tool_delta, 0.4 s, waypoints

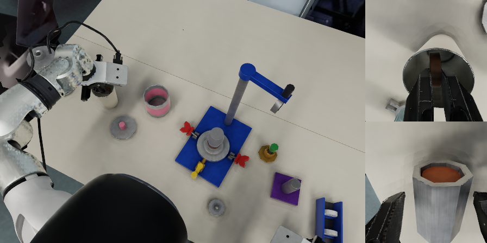R 262 662 -43, 5 100 0, 57 -3 82, 61. L -212 619 369, 9 98 17, -1 17 -98, 10. Camera 697, 0 92 40, 100 0 0

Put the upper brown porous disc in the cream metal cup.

R502501510499500499501 L501502517498500501492
